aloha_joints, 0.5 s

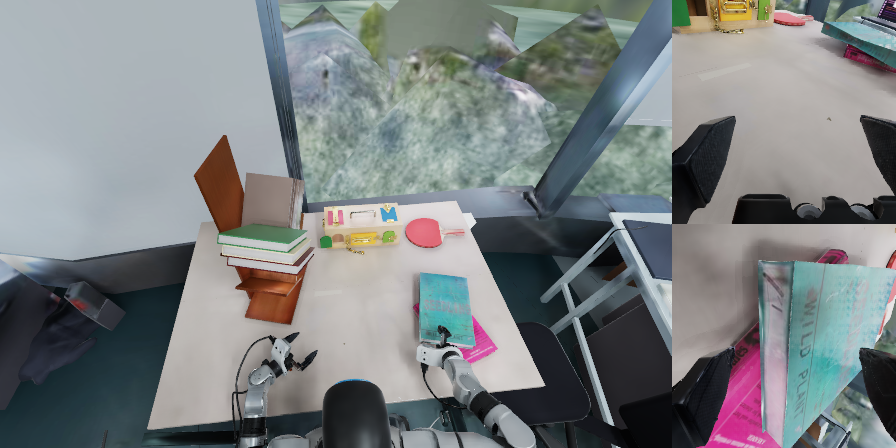R joints 8 -94 10 -27 9 28 10, 286 -288 69, 73 -4 -68, 68 -10 73, 80. L joints -3 33 10 -14 -33 27 -44, 295 129 81, 66 -73 -19, -71 -69 16, 83. Camera -43 20 1044, 65 0 -76, -4 -100 -3
[-0.060, 0.581, 0.169, -0.250, -0.575, 0.467, -0.776, 1.00, 0.148, -1.632, 0.177, -0.475, 0.161, 0.485, 0.179, 0.96]

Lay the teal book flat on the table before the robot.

[-0.060, 0.581, 0.169, -0.250, -0.575, 0.467, -0.776, 1.00, -0.006, -1.308, 0.516, -0.523, -0.245, 0.690, -0.127, 0.82]
